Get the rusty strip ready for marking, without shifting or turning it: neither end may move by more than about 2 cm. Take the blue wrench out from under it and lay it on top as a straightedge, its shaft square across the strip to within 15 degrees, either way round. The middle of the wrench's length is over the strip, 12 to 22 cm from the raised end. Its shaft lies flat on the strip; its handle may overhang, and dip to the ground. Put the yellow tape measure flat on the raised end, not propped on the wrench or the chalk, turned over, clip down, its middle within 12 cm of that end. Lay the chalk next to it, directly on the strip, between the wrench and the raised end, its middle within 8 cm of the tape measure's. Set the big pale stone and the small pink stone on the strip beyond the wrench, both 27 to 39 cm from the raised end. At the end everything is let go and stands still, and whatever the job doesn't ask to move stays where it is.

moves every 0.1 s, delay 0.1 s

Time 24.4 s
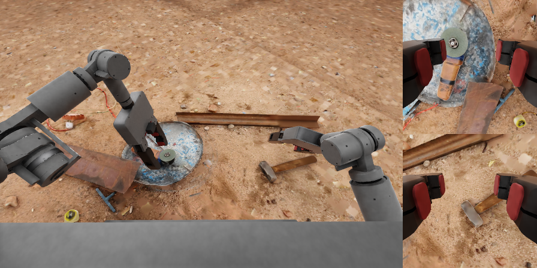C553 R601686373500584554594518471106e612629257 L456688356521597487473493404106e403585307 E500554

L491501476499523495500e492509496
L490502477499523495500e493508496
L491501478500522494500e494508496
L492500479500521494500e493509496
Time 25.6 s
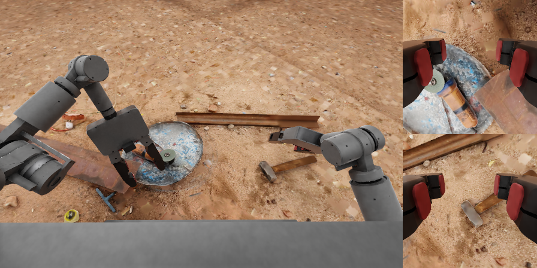C553 R601686373500584554594518471106e612629257 L447687334525592470413508451106e397593303 E500554

L498500496500503498500e499501500
Le500500500
hold
hold
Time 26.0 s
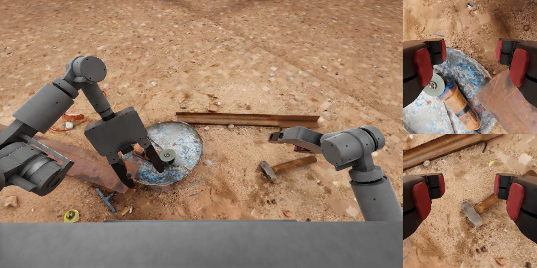C553 R601686373500584554594518471106e612629257 L446687333526591469411510455106e396594303 E500554

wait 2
L494512495499503502500e502503499
L479540479499510505500e502514493
L462567461498518507500e499528484
L452578448496522508500e500532479
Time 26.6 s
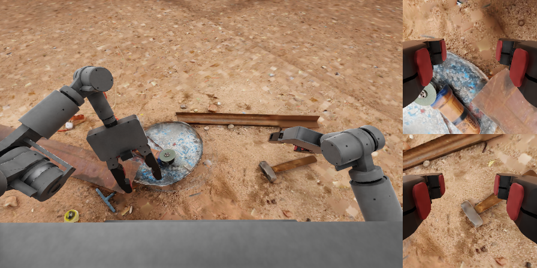C553 R601686373500584554594518471106e612629257 L438702324516592464405504469106e396599300 E500554

L453568450496521507500e500529479
L469544465497515504500e500519485
L488517486499506502500e501508494
L498503499
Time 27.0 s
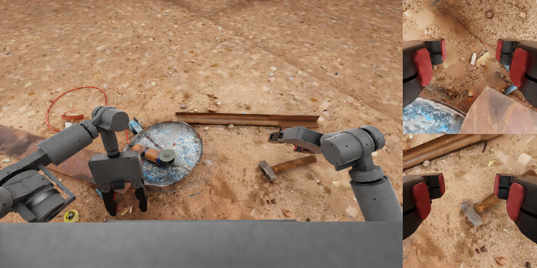C553 R601687373500584554594518471106e612629257 L424722308501591458401496490106e396607293 E500554

hold
hold
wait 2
L500507501499501500500
L500512501
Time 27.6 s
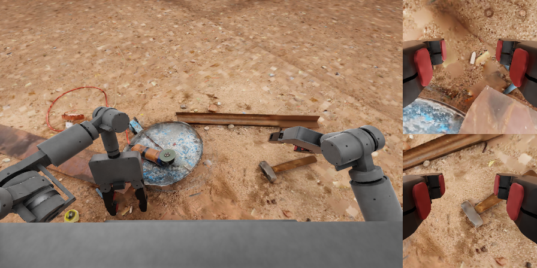C553 R601687373500584554594518471106e612629257 L424723308500590457401496491106e397607294 E500554

L500514502500502499500
L500514502
L500514502500502499500
L500511502
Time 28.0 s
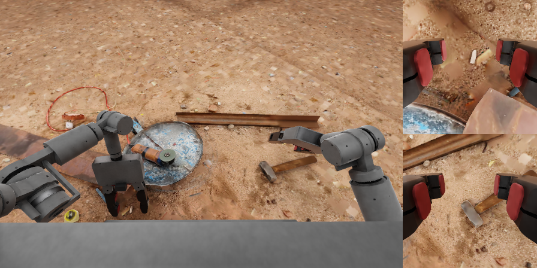C553 R601687373500584554594518471106e612629257 L424728309500590457400497493106e400606295 E500554

L499507502500501500460
L498506501500501500460e503496504
L497505500500500500460
L497504500500500500463
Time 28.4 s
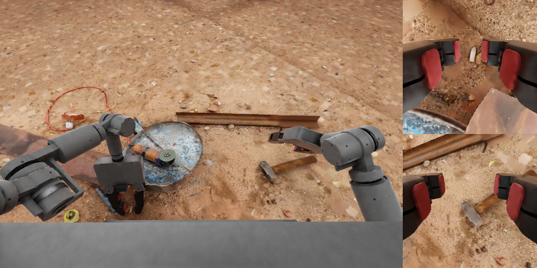C553 R601687373500584554594518471106e612629257 L423732309500590457400497494012e402603297 E500554

L498504500
L498504500500500500496
L498503500500500500485
L498503500500500500506
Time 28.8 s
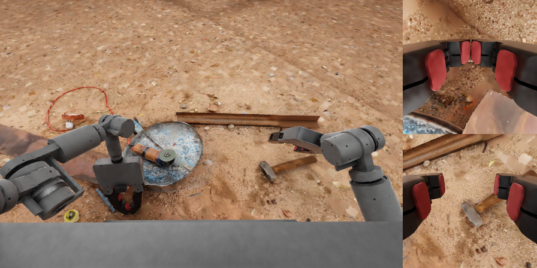C553 R601687373500584554594518471106e612629257 L422733309500590457400497494006e403603297 E500554

L499503500500500500506
L501502500500500499506
L500502499500500500506
L500503499
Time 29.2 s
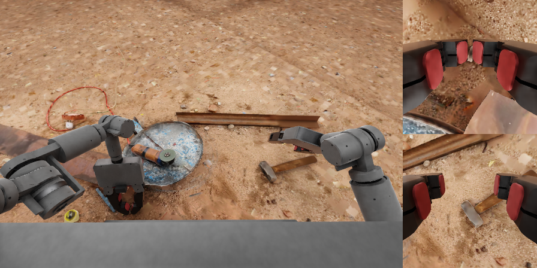C553 R601687373500584554594518471106e612629257 L422733309500590457400498495011e403603298 E500554

L500503499500500500506
L500502499500500500506
L500502499
L500502499500500500505
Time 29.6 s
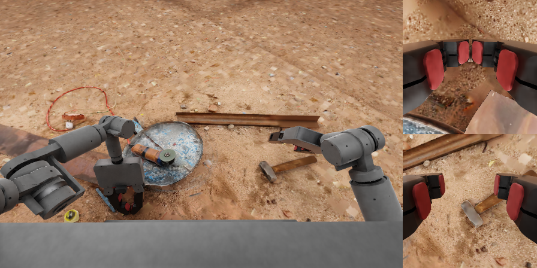C553 R601687373500584554594518471106e612629257 L422734309500590457400498495008e403603298 E500554

L500504499500500500494
L500504499
L500503499e495499501
L500502499e494499501
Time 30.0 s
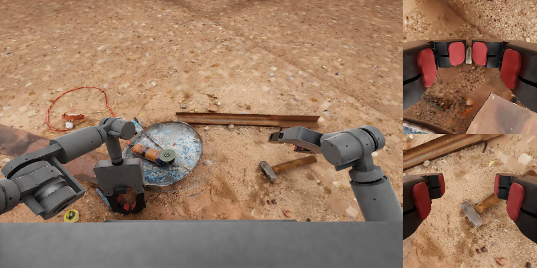C553 R601687373500584554594518471106e612629257 L422736308499590457400497495002e404603298 E500554

hold
hold
L500496501
L500493500
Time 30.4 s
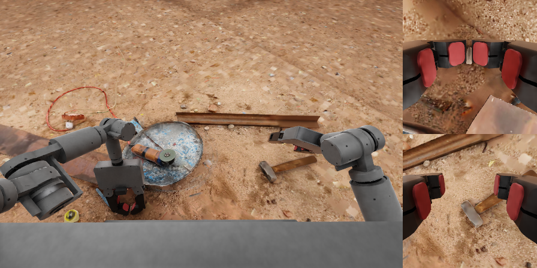C553 R601687373500584554594518471106e612629257 L421735308500590457400497495002e402603298 E500554

L500490499
L500487500
L499486500
L499487499
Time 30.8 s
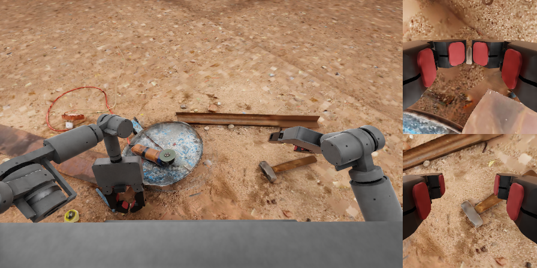C553 R601687373500584554594518471106e612629257 L421730309500591458400497495002e398604297 E500554

L499487499
L500486499
L500486499
L499487499
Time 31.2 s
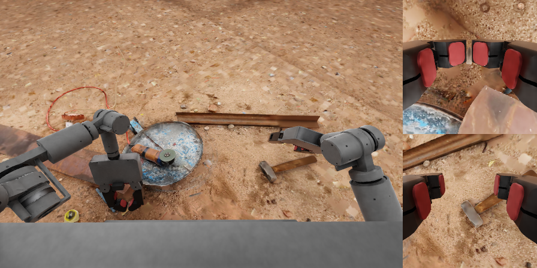C553 R601687373500584554594518471106e612629257 L421724309500591458400497495002e394605296 E500554

L499492500
L500498500
hold
hold
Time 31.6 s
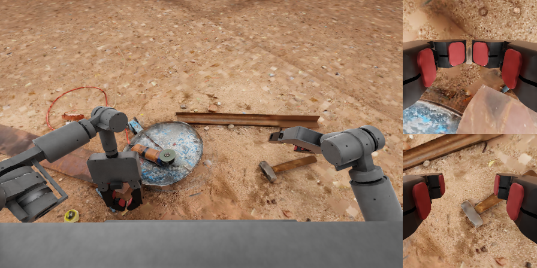C553 R601687373500584554594518471106e612629256 L421722309499591458400497495002e389603296 E500554

hold
L495490507500489498498e484496500
L487464530500465494498e451484499
L480438555501450491498e432472496
L483441553503461492498e445475494
L491471525502484496498e475489495
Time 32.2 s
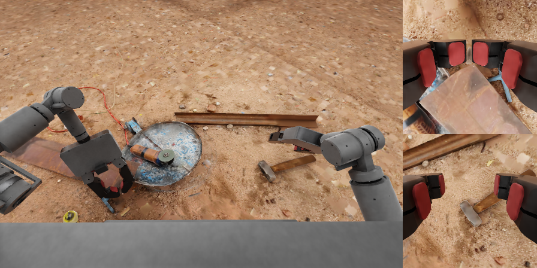C553 R601687373500584554594518472106e612629257 L415702327531590469419507442002e374598294 E500554

L498495504500497499498
hold
hold
hold
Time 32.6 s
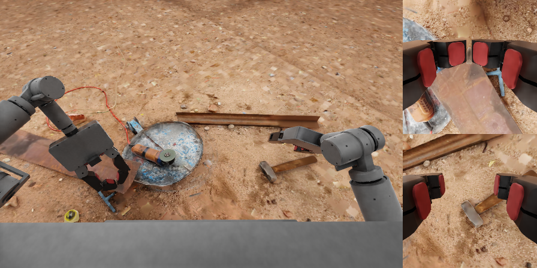C553 R601687373500584554594518471106e612629256 L415700328532590469420508440002e369595293 E500554

hold
L502503505500495498498e495502496
L505509518501481496498e485506487
L503514537502465494498e474510476
L491513551501456492498e469509470
L477508559501454492498e471506470
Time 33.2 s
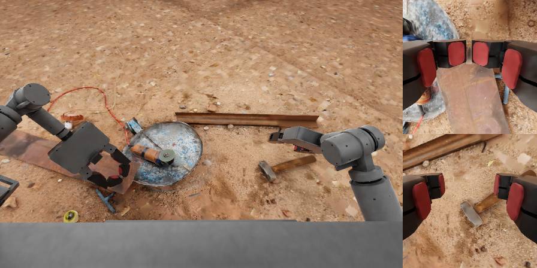C553 R601686373500584554594518471106e612629257 L416704339547587485448514416002e363598287 E500554

L469502554501461493498e475504473
L474500534501475495498e484501483
L489500514501490498498e493501492
L498500502
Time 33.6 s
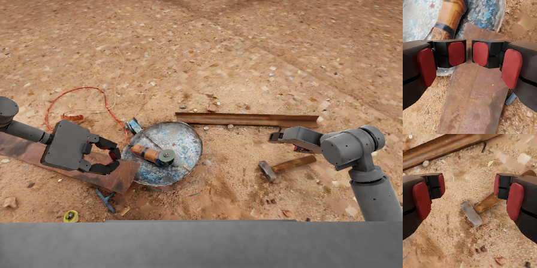C553 R601686373500584554594518472106e612629257 L405705358555583512496518402002e354599278 E500554

hold
hold
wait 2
L500507500
L500513500
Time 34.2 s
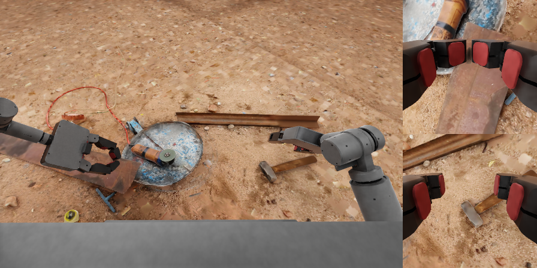C553 R601686373500584554594518471106e612629257 L406705358555582512495518402002e354599277 E500554

L500514500
L500514501
L500514501
L500514500
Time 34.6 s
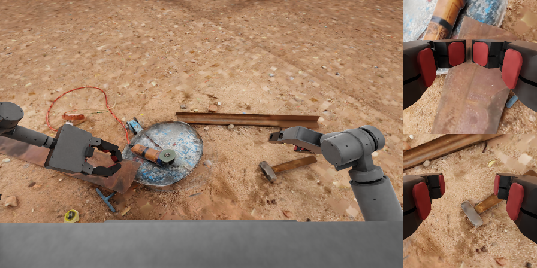C553 R601686373500584554594518471106e612629257 L406712358556582512495518402002e356600279 E500554

L500514501499500501498
L500509501
L500506501
L501508501
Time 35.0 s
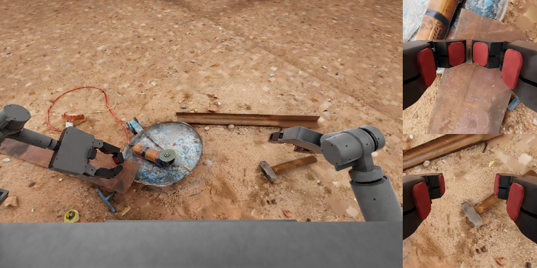C553 R601686373500584554594518471106e612629257 L406716358555583511495517402002e359600282 E500554

L501503501500500500514
L500498501500500500506
L499495499500500500537
L498493498500500500537
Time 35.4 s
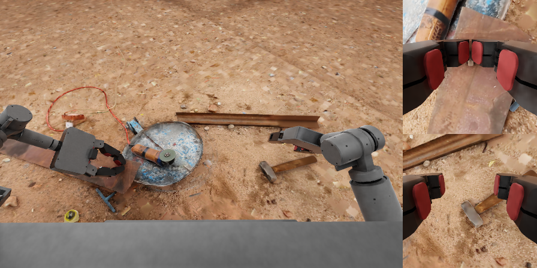C553 R601686373500584554594518471106e612629257 L406716359555583512495517402034e359600282 E500554

L498491498500500500540
L497488498500500500540
L497487497500500500540
L497487497500500500528
